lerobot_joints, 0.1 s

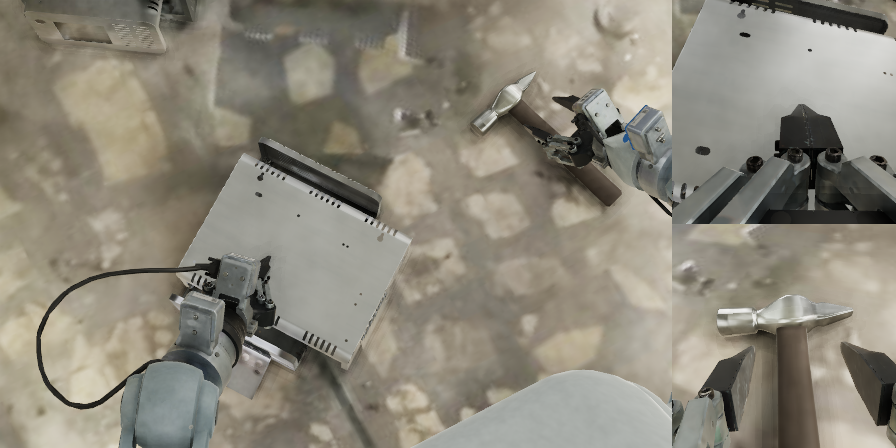R joints -79 55 31 70 21 -3 -26, 417 -419 60, 72 22 -65, 30 -95 1, 58. L joints 72 -61 -2 -103 -15 34 15, 384 21 150, 46 -56 -69, -68 -72 12, 0. Camera 115 61 1434, 21 -10 -97, -45 -89 0
{"right_j1.pos": -79.2, "right_j2.pos": 54.7, "right_j3.pos": 30.6, "right_j4.pos": 70.3, "right_j5.pos": 20.8, "right_j6.pos": -2.6, "right_j7.pos": -26.2, "right_grip.pos": 57, "left_j1.pos": 72.0, "left_j2.pos": -61.3, "left_j3.pos": -1.5, "left_j4.pos": -102.6, "left_j5.pos": -15.3, "left_j6.pos": 33.8, "left_j7.pos": 15.5, "left_grip.pos": 0}

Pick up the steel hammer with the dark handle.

{"right_j1.pos": -75.6, "right_j2.pos": 56.2, "right_j3.pos": 28.2, "right_j4.pos": 63.6, "right_j5.pos": 19.4, "right_j6.pos": 0.3, "right_j7.pos": -27.3, "right_grip.pos": 57, "left_j1.pos": 72.0, "left_j2.pos": -61.3, "left_j3.pos": -1.5, "left_j4.pos": -102.5, "left_j5.pos": -15.3, "left_j6.pos": 33.8, "left_j7.pos": 15.5, "left_grip.pos": 0}
